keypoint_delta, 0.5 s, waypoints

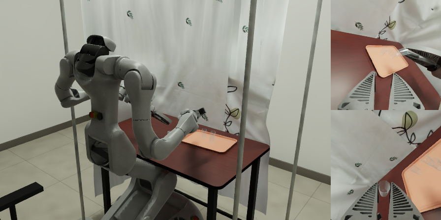R 146 717 1849, 10 32 94, 44 83 -33, 32. L 17 766 1884, 83 55 -6, 28 -52 -81, 45. Camera 890, 0 34 94, 100 0 0

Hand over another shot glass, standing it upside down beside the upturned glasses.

R462533477532429497490437527 L502503503523384506540447444
